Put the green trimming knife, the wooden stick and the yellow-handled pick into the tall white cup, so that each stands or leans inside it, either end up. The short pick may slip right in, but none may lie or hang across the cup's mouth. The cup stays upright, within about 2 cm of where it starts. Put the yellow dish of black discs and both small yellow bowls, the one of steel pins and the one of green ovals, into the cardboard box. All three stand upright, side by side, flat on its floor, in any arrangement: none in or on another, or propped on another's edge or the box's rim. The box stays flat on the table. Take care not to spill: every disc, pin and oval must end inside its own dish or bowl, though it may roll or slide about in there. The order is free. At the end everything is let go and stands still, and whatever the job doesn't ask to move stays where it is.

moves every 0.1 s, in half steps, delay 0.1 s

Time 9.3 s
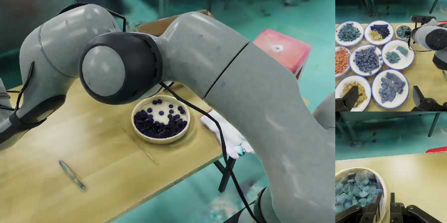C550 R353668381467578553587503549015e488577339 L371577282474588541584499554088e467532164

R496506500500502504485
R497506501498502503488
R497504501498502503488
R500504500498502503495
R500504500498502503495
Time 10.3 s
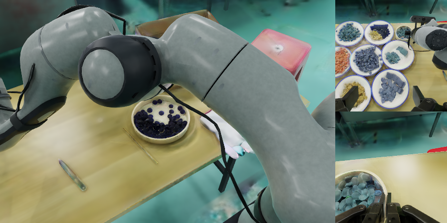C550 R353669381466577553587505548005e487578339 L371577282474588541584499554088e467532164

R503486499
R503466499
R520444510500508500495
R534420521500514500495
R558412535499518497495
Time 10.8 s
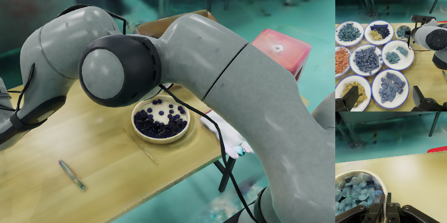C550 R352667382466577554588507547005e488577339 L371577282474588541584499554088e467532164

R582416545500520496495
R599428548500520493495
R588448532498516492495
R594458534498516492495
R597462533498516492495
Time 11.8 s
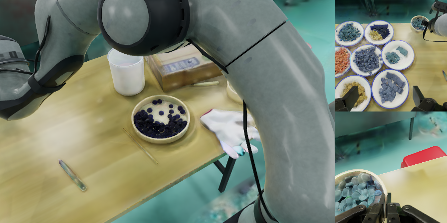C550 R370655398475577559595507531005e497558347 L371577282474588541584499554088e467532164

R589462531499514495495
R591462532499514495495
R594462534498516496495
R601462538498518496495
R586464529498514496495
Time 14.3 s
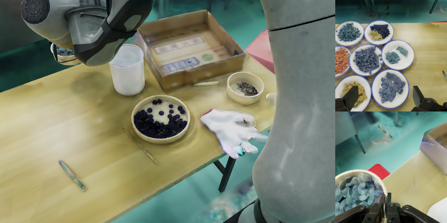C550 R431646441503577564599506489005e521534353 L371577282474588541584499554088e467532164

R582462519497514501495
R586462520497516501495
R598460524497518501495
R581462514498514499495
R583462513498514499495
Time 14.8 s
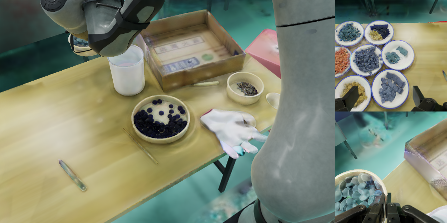C550 R444644449508577563598506480005e525531354 L371577282474588541584499554088e467532164

R588460513496516500495
R596458519496518500495
R580460511497514501495
R584460511498512499495
R588460509497514498495
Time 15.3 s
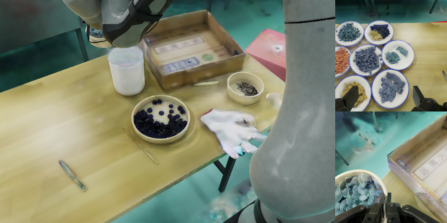C550 R458641457514577563596506471005e530528353 L371577282474588541584499554088e467532164

R598458512497516498495
R579460506497512498495
R583458506497512498495
R587460506496512500495
R598458508496514500495
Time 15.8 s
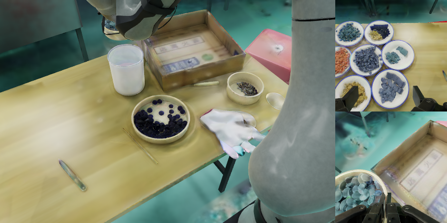C550 R471638462519577561593507463005e534526353 L371577282474588541584499554088e467532164

R581462502496512500495
R584466504495512497495
R586472505495514497495
R595474509495516497495
R580476504495512497495
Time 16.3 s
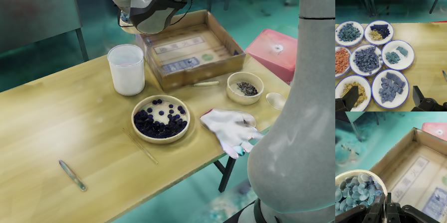C550 R485636468524577559589507454005e537524353 L371577282474588541584499554088e467532164

R576486502495512497495
R568496499494512499495
R562502498494512499495
R557506499496512500495
R542504497496510500495
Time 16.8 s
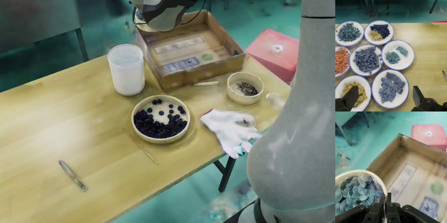C550 R498637472530576557585506447005e540524354 L371577282474588541584499554088e467532164

R529510494496510502495
R519514493496510502495
R514516492496508502495
R512516496496508502495
R511512497497506501495
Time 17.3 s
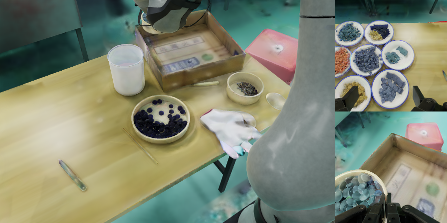C550 R502640472532577555583506444005e540525355 L371577282474588541584499554088e467532164

R512510500497506501495
R510508503499506502495
R507502504
R504498505
R501492505
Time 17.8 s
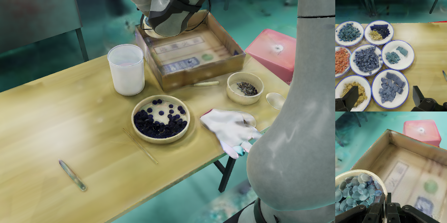C550 R504644471533578554581505442005e540526356 L371577282474588541584499554088e467532164

R499490506
R499488506
R499488506
R500490504
R502494501
hold
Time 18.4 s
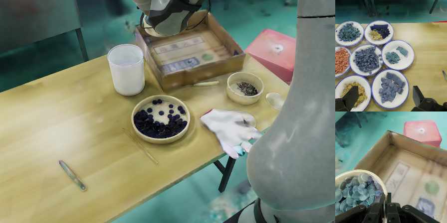C550 R504643472533577554581506441005e540527356 L371577282474588541584499554088e467532164

R502500497
R500500496
hold
hold
hold
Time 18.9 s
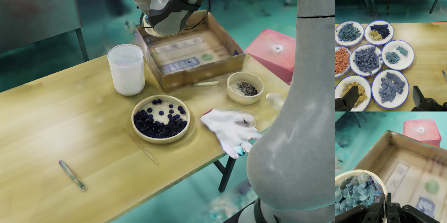C550 R503643472533578554580507441005e540527356 L371577282474588541584499554088e467532164

R504498498
R503498499
hold
hold
hold
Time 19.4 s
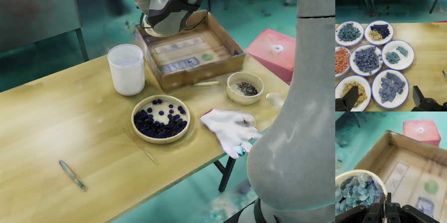C550 R504643472534578553580506441005e539527356 L371577282474588541584499554088e467532164

hold
R503526502
R506556506
R500580507
R489592510
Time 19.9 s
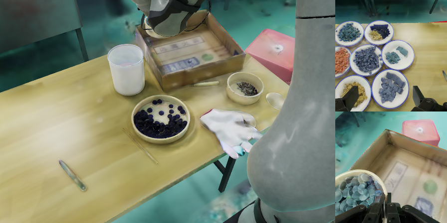C550 R505646471535578552580504441005e539528357 L371577282474588541584499554088e467532164

R482576515
R479564520505498503495
R479552523508498502495
R482542522510500503495
R484538518510500503495
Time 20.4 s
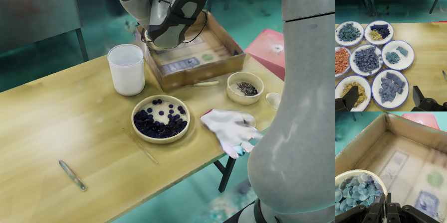C550 R504658471535579550580502441005e536534361 L371577282474588541584499554088e467532164

R485534517509500505495
R488528516507498504495
R491526515507498504495
R491526515507498504495
R492528514509498505495
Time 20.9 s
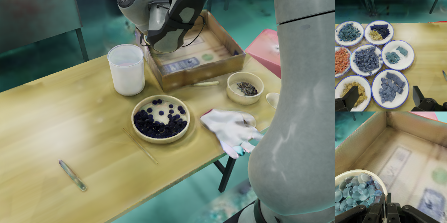C550 R503662472536579550580502440005e534537363 L371577282474588541584499554088e467532164

R492528514509498505495
R491522511509500505495
R491516511507500504495
R491512511507500504495
R491510511507500504495
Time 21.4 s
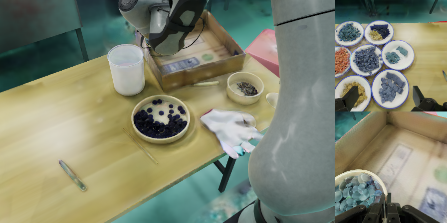C550 R503665472535579551580502441005e534539364 L371577282474588541584499554088e467532164

R494510510507500504495
R493510508505500503495
R496508507
R498506503
R499504502
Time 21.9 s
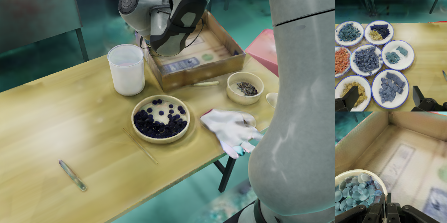C550 R502666473534578553580505441005e534539365 L371577282474588541584499554088e467532164

hold
hold
hold
R501502498500500500518
R501502498500500500518
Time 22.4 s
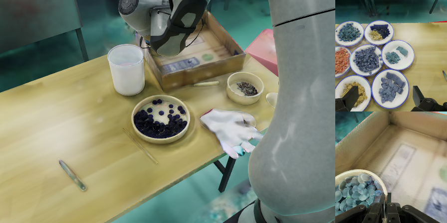C550 R502666474534578553580505441005e534540365 L371577282474588541584499554088e467532164

R501502498500500500518
R501500498500500500508
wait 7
R500474500
R501450498
R504414479493490503500
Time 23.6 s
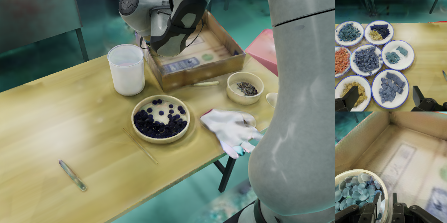C550 R502666474534578553580505441023e534540365 L371577282474588541584499554088e467532164

R508386456484480507500
R518396420476474509500
R530414389473472509500
R534438371471472508500
R528464388478480505500
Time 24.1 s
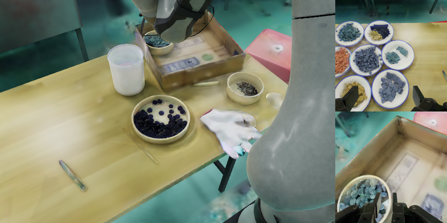C550 R501650471523582553587507451023e540529358 L371577282474588541584499554088e467532164

R525478386478482505500
R521484384476480504500
R521486377475478506500
R521484400480482502500
R524480398482482503500
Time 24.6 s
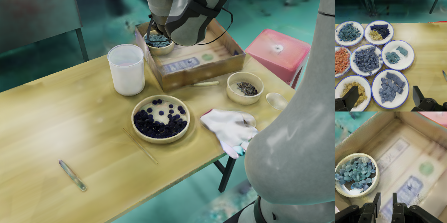C550 R504648455514588545592506461023e547519349 L371577282474588541584499554088e467532164

R523480392480480502500
R525480382479476504500
R524480402485482502500
R528480400485482502500
R528482396483480501500
